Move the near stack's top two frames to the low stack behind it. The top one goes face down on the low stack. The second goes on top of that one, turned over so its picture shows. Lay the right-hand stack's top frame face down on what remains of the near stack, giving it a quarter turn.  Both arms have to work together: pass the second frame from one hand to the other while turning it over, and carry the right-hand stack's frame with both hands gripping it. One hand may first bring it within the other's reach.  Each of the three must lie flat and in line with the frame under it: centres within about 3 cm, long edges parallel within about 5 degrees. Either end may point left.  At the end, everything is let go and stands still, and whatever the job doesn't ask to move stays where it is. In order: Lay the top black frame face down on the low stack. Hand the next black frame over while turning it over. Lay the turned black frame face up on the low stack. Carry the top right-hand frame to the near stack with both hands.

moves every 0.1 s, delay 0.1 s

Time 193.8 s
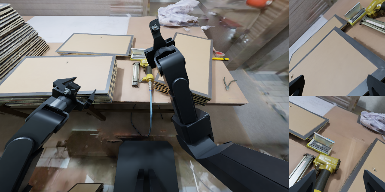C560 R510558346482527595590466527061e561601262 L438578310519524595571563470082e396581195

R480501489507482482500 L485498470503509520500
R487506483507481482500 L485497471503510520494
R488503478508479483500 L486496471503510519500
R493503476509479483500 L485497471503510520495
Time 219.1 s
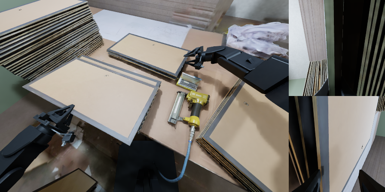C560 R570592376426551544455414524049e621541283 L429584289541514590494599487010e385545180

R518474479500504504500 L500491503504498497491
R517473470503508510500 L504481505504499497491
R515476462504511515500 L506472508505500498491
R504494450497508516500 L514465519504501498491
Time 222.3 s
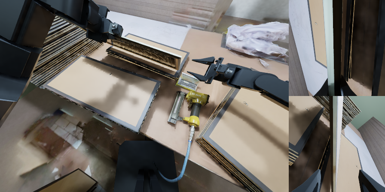C560 R554566330415512551529430566049e642541247 L473547352535573559463569437010e399536288

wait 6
R498503501501500501500 L499502500
R497506502501500502500 L499504500
R492512504502500505500 L499509500
R487515506503500507500 L499514500e495500495
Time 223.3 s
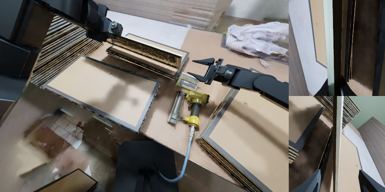C560 R555567330415511551530429564049e642542247 L473546352536572559463569438010e399536287

R481517507502499508500 L499518499e494499495
R481514508502499506500 L497519497
R478508512501500505500 L495512501
R474504513500500503500 L495511500
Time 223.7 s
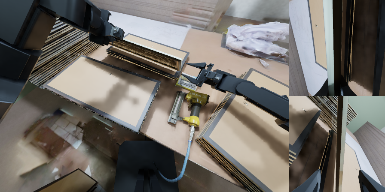C560 R550573333414503551535429562049e638550250 L474549352536572559463570438010e398536287

R470499515 L496511499e494496496
R470493517502499502500 L495509500e494494496
R474492515502499502500 L494507500500499503491
R478495512 L495503502
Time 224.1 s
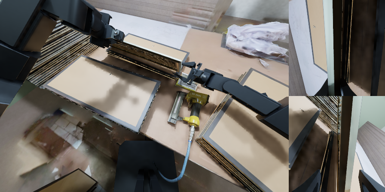C560 R541575338414502552536430562049e632556256 L474551352537572558464569437010e397535286

R486496507501499502460 L497502501
R491494505502499502460 L498502500
R494494503501500501467 L498502500
R494494502501500501487 L499502500e497494499
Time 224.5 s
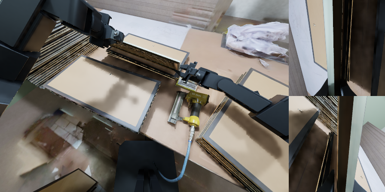C560 R538576340414502551536430562012e630558259 L473552352536572559463569438010e396535286

R493494501501499501491 L498502501e497495499
R493493501501499502491
R494493501501499502491 L499500501500500500524
R495494500 L501501500500500500524
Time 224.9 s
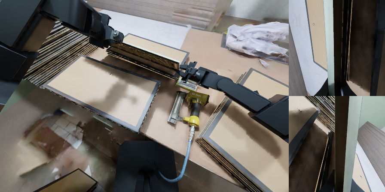C560 R537576340414502552536430562010e629558259 L473552352536572559464569438012e396534285

R496495500 L501501500500500500519
R498493501 L501505498
R498494501 L500506498
R498495500 L500506498
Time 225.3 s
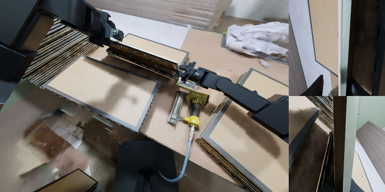C560 R537576340414502552536431563010e629558259 L473550353536571560464570438032e396533286

R497496499 L500506498
R498496499 L499503497498500501513
R498496499 L498501496499500501513
R499497500 L495493490499501500507
R499497499 L490485486
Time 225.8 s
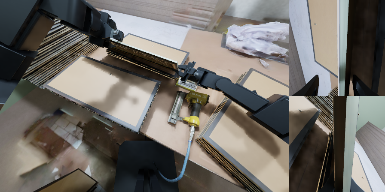C560 R536576340414502551536431562010e629558260 L473550351536572560464570438044e395532285

R501495503498500502491 L486477482
R503493506495500503491 L487476480
R509489514489500506491 L488482481
R515487521483501509491 L490488483
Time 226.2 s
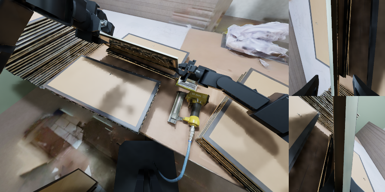C560 R536574341413501550538437567010e629558261 L468542344536572560464570438045e390527281

R521488530481503509491 L492494484
R524489534480503510491 L493497485
R525492535480503510491 L492505482503499499500
R525495535480504510491e494498512 L491513480507498498500
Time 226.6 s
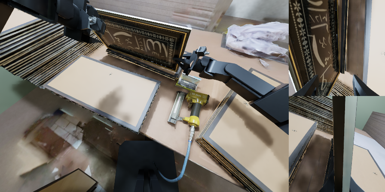C560 R540567349412501548545466582010e628554265 L465538339536570561464571439045e385525275

R525498534480504510491e492499512 L488531472512498498500
R525501533479504511491 L489540468515498497500
R525503532479503510491 L491546459515499496500
R524505530479503510491 L491545460517498496500
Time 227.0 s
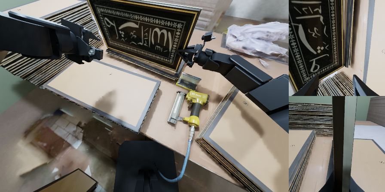C560 R546565359413500549549500587010e625553271 L459548332534552578472585456045e379535259

R522510526479503510491 L493546459514499496500
R520513523479502511491 L493547461511499497500
R519515521478502511491 L495531476504499498500
R517516520479501510491 L498520488495500500500
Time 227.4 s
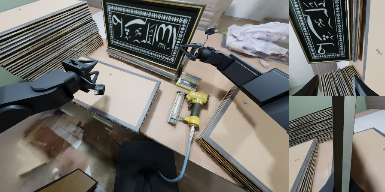C560 R551566368414500551547535581010e621552276 L456562320534529589478595477045e373542237

R515516518479500509491
R514517518479501509491 L499498501
R514518518479501509491e486506509
R515518518479501509491e485508508
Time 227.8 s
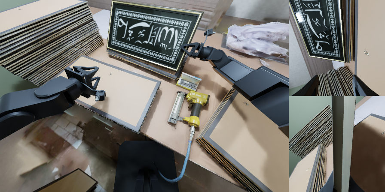C560 R555570374414502551540563567010e617552281 L456565318534531589478594476045e373542235

R515516516480502509491
R516513514480502509491
R514507509481502508491
R511501506482503508491e498512493
